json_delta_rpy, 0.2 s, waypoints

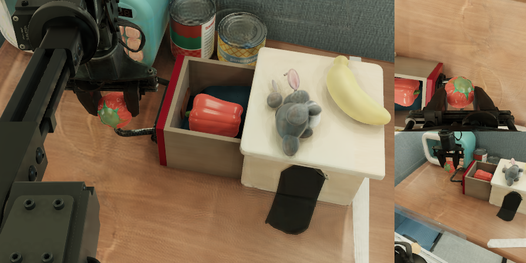R 309 89 119, 3 -3 -100, -23 97 -4, 36. Camera 16 -90 579, 52 15 -84, 28 -96 0

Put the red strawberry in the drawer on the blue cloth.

{"arm": {"position": {"x": 52.9, "y": -59.8, "z": 14.2}, "rotation": {"roll": -3.1, "pitch": -0.4, "yaw": -4.8}, "grip": 0.38}}
